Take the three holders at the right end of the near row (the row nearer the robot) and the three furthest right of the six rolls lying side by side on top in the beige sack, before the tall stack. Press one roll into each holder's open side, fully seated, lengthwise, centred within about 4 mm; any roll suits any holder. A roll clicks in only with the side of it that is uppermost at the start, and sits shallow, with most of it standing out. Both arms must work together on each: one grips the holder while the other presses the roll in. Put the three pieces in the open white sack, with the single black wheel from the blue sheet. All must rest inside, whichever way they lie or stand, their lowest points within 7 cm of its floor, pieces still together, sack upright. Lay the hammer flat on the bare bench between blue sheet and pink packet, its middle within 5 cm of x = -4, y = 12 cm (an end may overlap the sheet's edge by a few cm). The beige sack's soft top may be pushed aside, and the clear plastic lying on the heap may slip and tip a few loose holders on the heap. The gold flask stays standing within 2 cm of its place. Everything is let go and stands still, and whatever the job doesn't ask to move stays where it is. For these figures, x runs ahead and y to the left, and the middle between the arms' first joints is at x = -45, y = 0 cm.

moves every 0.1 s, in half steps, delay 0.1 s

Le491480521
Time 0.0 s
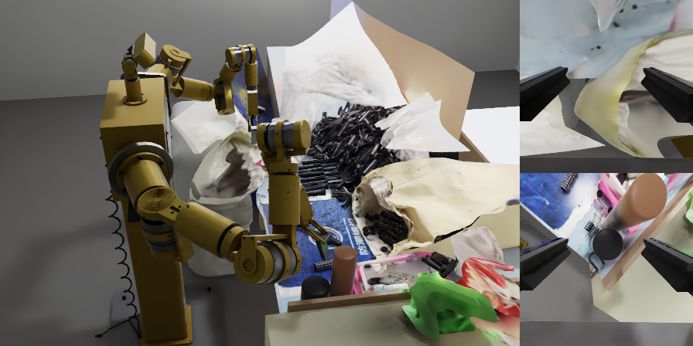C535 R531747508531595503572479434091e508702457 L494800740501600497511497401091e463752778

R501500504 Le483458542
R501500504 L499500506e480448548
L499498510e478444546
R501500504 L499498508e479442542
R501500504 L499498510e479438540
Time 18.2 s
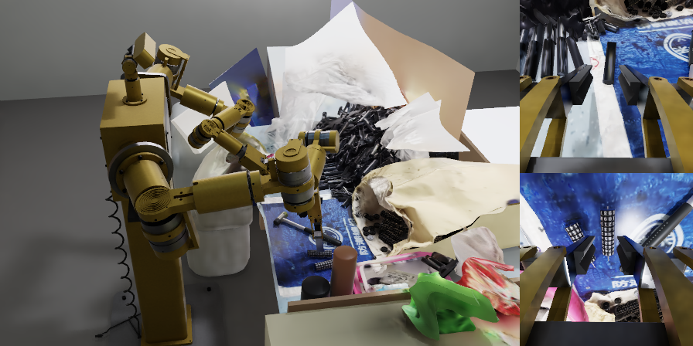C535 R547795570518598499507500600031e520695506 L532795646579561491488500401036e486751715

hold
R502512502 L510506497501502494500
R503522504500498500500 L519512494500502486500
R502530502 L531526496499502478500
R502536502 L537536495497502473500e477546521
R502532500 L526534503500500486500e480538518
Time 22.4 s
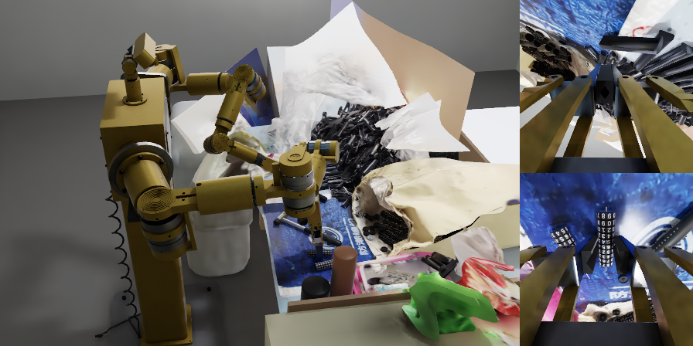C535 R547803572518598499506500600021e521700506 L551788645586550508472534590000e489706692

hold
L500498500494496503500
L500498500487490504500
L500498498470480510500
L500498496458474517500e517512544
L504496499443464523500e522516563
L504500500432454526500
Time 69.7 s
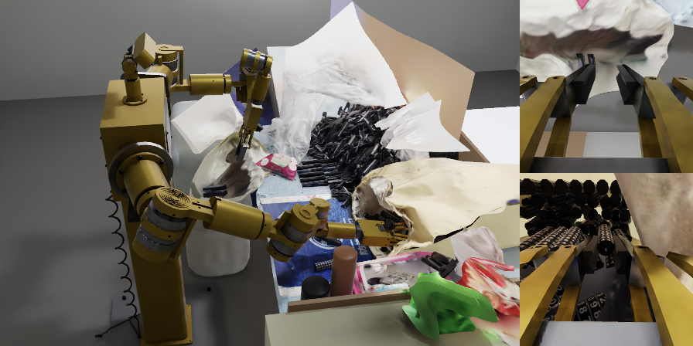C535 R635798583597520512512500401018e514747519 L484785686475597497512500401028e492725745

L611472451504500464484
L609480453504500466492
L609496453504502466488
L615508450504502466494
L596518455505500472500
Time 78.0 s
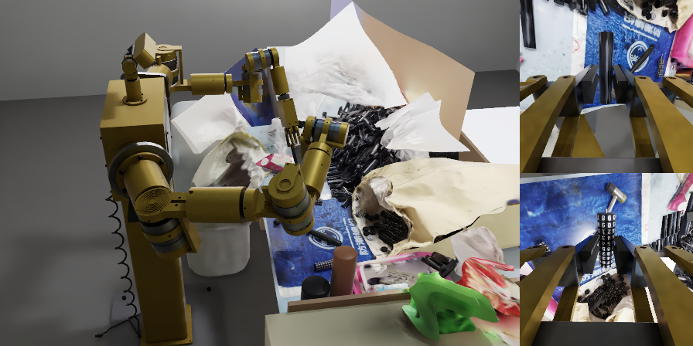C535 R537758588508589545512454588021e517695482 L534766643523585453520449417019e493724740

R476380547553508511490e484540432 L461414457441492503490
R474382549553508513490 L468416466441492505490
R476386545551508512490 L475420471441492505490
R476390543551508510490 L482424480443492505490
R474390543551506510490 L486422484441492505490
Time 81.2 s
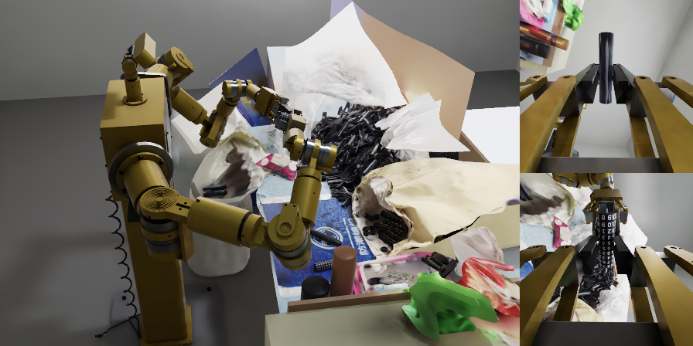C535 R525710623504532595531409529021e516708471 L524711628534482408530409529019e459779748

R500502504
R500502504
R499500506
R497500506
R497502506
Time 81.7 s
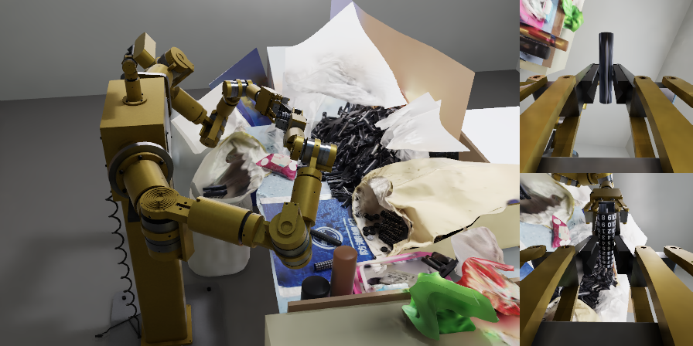C535 R526710624505532595531409529021e516708472 L524711628535482408530409529019e459779748

hold
R500502504
R500500500
R500500500
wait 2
R500500500500500500515
R500500500500500500515
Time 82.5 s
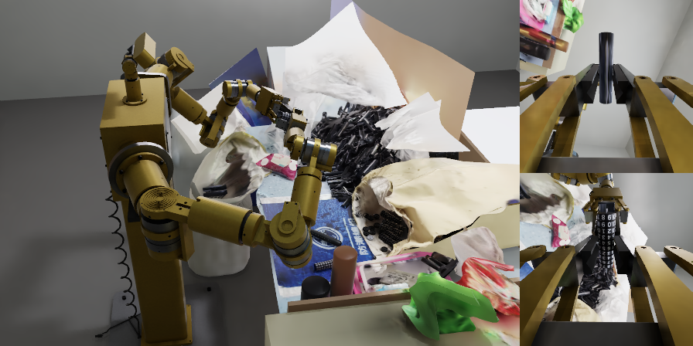C535 R526711625505532595531409529021e516708473 L525712629535482408530409529019e458779748

R498500502500500500513
hold
hold
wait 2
R502496486
R501494474
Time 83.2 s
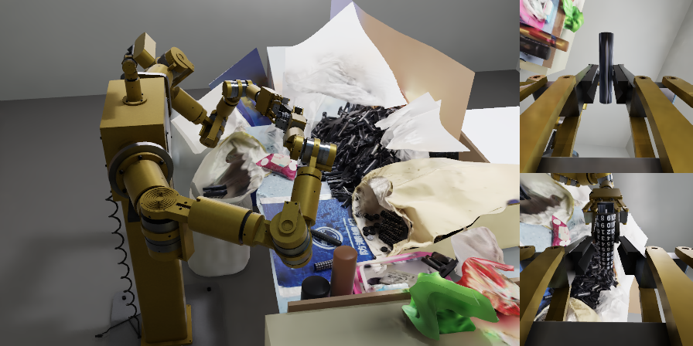C535 R525711625504532595531409529033e516708472 L524712628535483408530409529019e458779749

R503484444 L497510510
R506478420 L492520519
R519488414499512508500 L478544544508504503490
R526500423498520516500 L468560563516506504490
R533522444497532528500 L463570584535512506490
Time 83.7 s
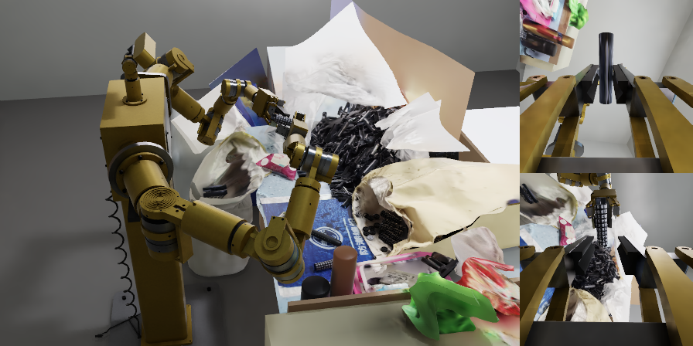C535 R527708607508533594538412528033e510706460 L519719635531487406532408523019e456774758

R541544463495544542500 L452578595553522511490
R541552475492548545500 L457566605560524507490
R543554479490550547500 L459558604558522505490
R541554481492552545500 L458556596556524505490
R538554485492552545500 L457560587556524505490
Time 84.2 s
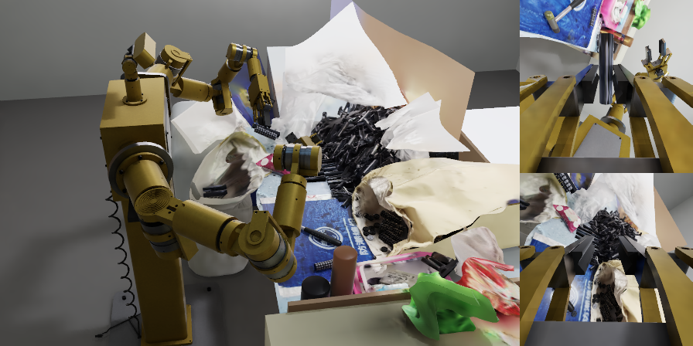C535 R538722599530547583579439505033e506699456 L504739657509535407541413471019e462754778

R536560484493554543500 L452564575558526507490
R536562486497558544500 L450566564558526507490
R532568486497558542500 L447570552556528507490
R530568488497556538500 L446576546556528507490
R526568489498556536500 L443580535557528509490
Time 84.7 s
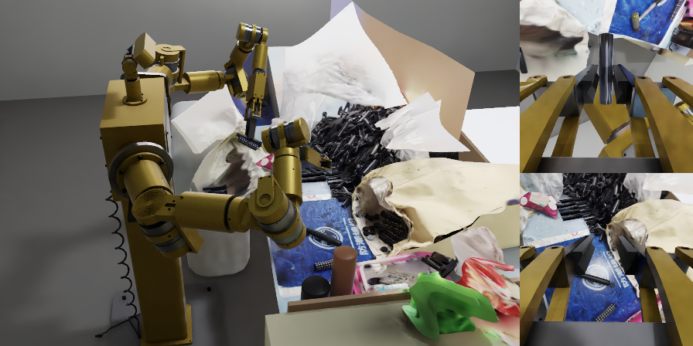C535 R550742592546569556586481452033e512689473 L488763677482581444532451419019e479733770

R524568489498556532500 L444584531557528509490
R522570489498556530500 L444586525551526508490
R522574489496558532500 L442590525547524508490
R521576491498560530500 L447600520533518506490
R520582488498564530500 L447612518524514505490
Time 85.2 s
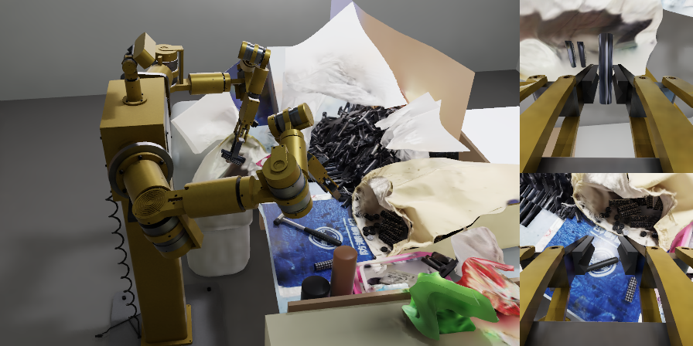C535 R557758587548582530552501415033e517687492 L475784685469594487516492402019e488729753

R518584486496564530500 L449618518511506505490
R518586486496568530500 L454624514
R518586488498568530500 L464608516
R518588488498568530500 L470592512
R515578490499562528500 L479582509
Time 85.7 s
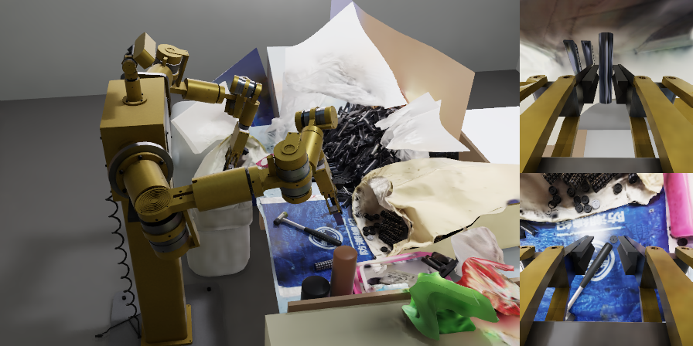C535 R564780582533594502489506401033e519694514 L466813688467594496512499401019e483746753

R511574491499556526500 L485578508
R509550493500540516500 L489558505
R500532500499522510500 L489540505
R500514500499510506500 L494520503
R498504502 L498506502
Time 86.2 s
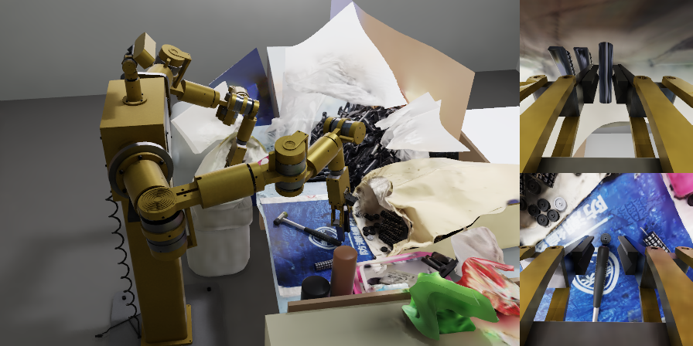C535 R567793580516598491452500412033e517702530 L463828689466594496511500401019e477754755

hold
hold
hold
R504510499 L500500502500500500520
R508520497 L500500500500500500520
R513534496 L502488498500500500518
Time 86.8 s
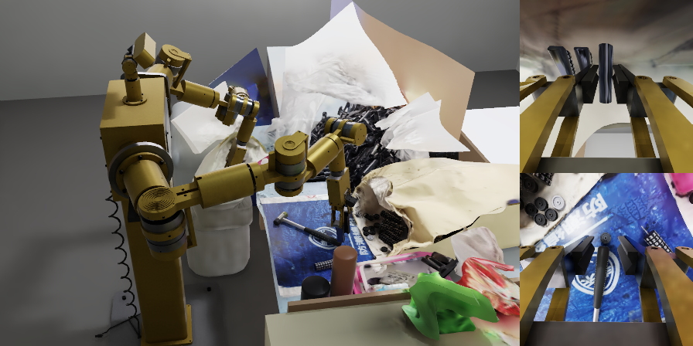C535 R567794580515598491451500413033e517703531 L463829689466594496512500401027e477754755

R515542496 L502474498500500500505
R506538497 L509442495
R500530498 L515414492
R498524500 L533394480
R498520500 L542384471e546436455
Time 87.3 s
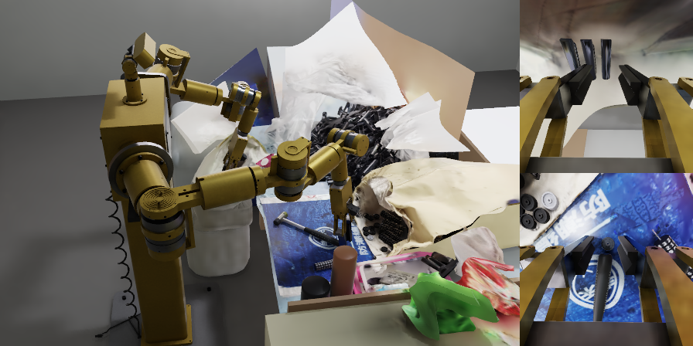C535 R569803580515599492452500412033e517707532 L464815688465594496512501401037e482747752

R500512500500500500475 L551384462499502494500e547428445
R500504500500500500475 L554390454497504494500
R500500500500500500484 L559406443496512485500
L563420433497520477500
R500488498 L560438423496530467507
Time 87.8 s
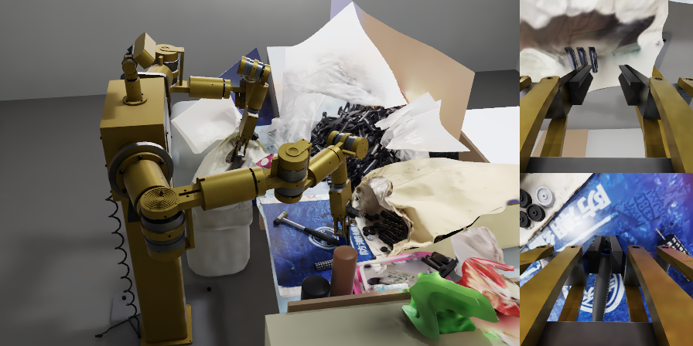C535 R569805580515599492452500412012e517708532 L478788677471596497506498400037e492729738

R500474498 L561452415493536459507
R502454496500490498500 L562462409493540457508
R504438497500480498500 L560470407495538457505
R505448495500468498500 L560480407495534463506
R504462499502460496500 L562488407496532471500
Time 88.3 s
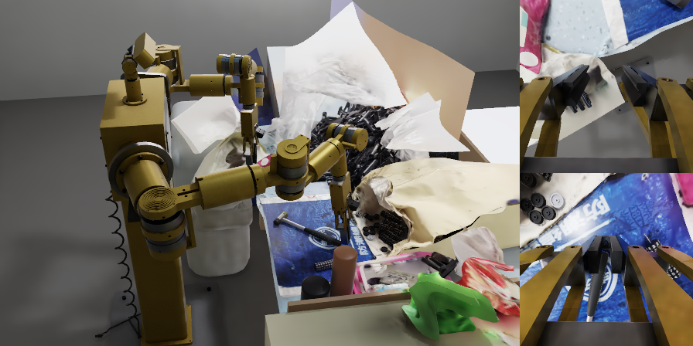C535 R569796579516598493462500407012e518704528 L495777655507600495472497404046e495715718

R503470494502454496500 L570500404497526477500
R503474492500450498500 L575508402496520483500
R503474490500442498500 L575518402495516489500
R503474492500436496500 L574524406497514494500
R503474490502432496500 L576526407499512494500e478482433
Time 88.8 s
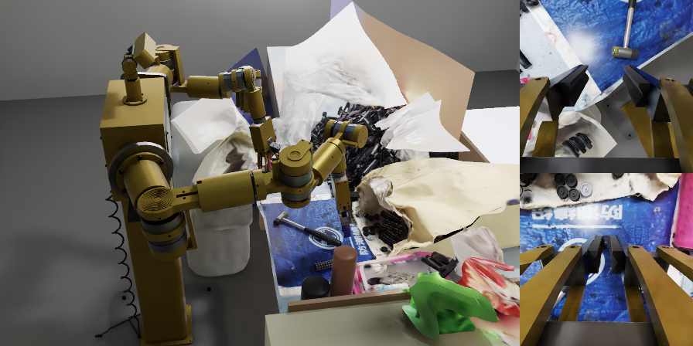C535 R568788579519598503513500401012e520701516 L515779629522597487451499413048e492712703

R501474492502430496500 L579526403499512494500e469476422
R503474490502430496500 L573518414499510494500
R501474492500430496500 L561518427499506496500
R501476492502438496500 L537514446498506498500
R501478494502446498500 L518508468
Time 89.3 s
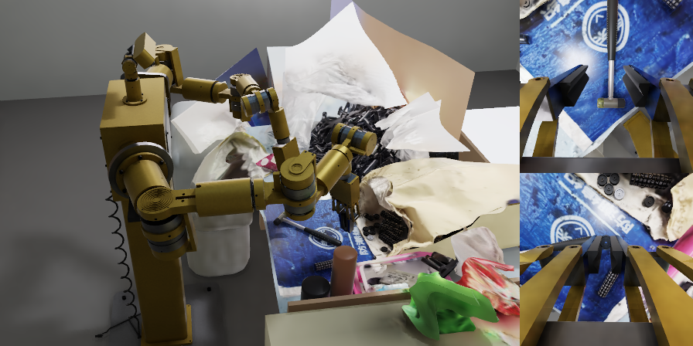C535 R568782577515597516574500432012e521700504 L534785607525595483442500418048e484708684

R503484494500464500500e501508494 L508504483
R502490498500480500500 L518492504
R498496502502490500500 L504496502e502502502
Le503508504
hold
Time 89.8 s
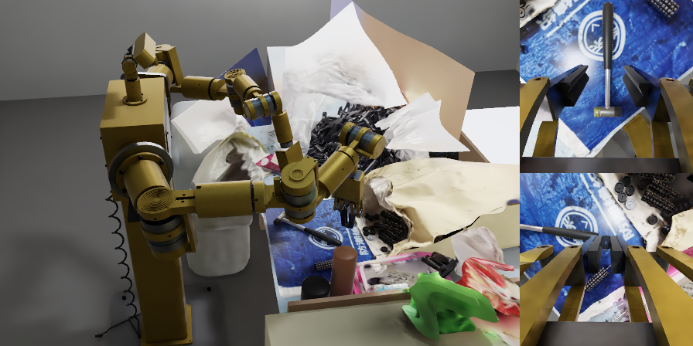C535 R568778576511597521588500453012e521700502 L536785604525595482442500419048e481703679

hold
hold
Le503510504
Le503510504
L498514500498500498500
L496526501497498496500
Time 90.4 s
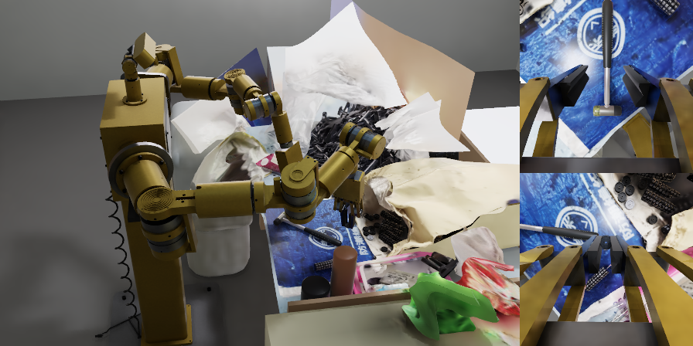C535 R568778576511597521588500453012e521700502 L535786603525595482442500419048e481704680

L491550507497498494489
L493568509495496491489
L493564509497498496491
L497554510
L497542506
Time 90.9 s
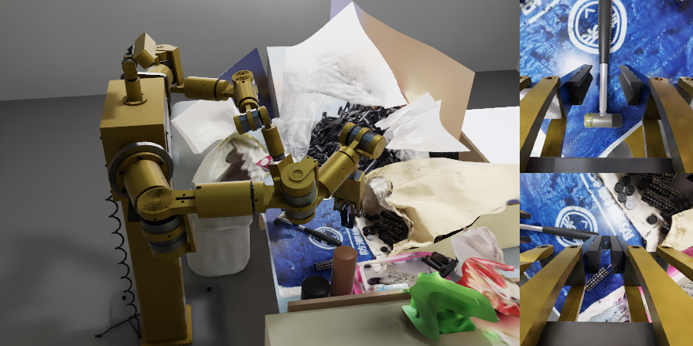C535 R568778576511597521588500453012e521700502 L534798603531593479443500418037e487710689

L498536502
L498520502500498500464
L498508502500498500464e500492498
L500502502500500500476
L501500504502500500489
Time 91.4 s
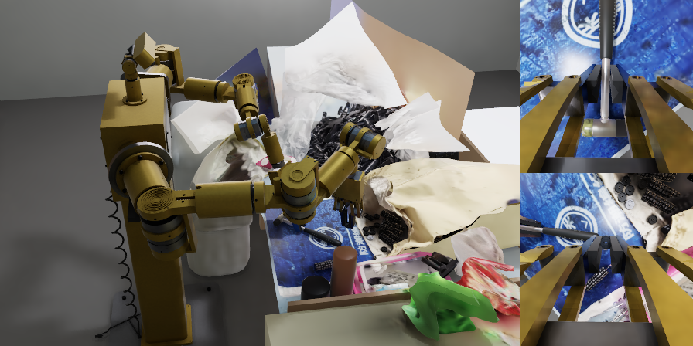C535 R568778576511597521588500453012e521700502 L534804604532592479444500417012e487712689

L500502502502500502489
L500502500500500500489
hold
hold
hold
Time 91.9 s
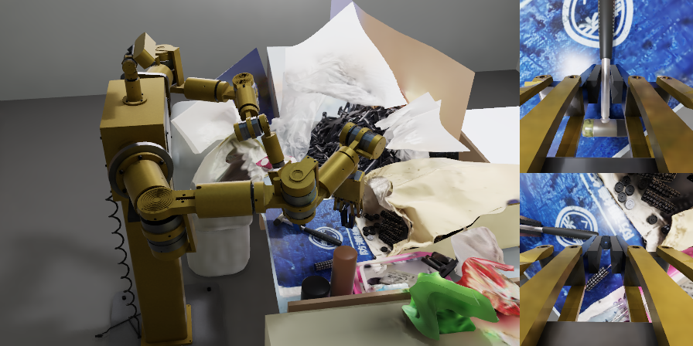C535 R568778576511597521588500453012e521700502 L534804604532593479444500417012e487712689

hold
L500486500
L500470500
L500452504500498500490
L499438506
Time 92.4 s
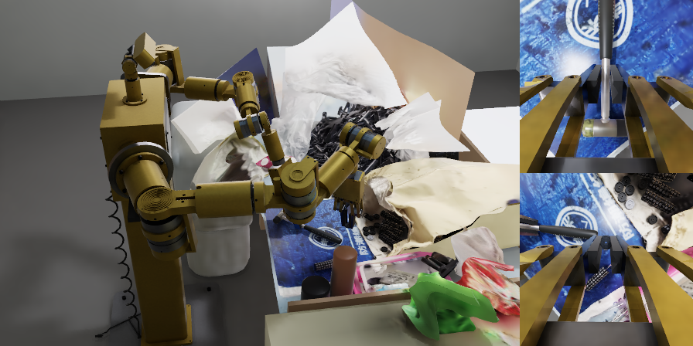C535 R568778576511597521588500453012e521700502 L534801605531593480444501417012e487710690

L494452533498484500490
L488468563498472500490
L485484585500468498490
L482492599500462498490
L475498602502462500490
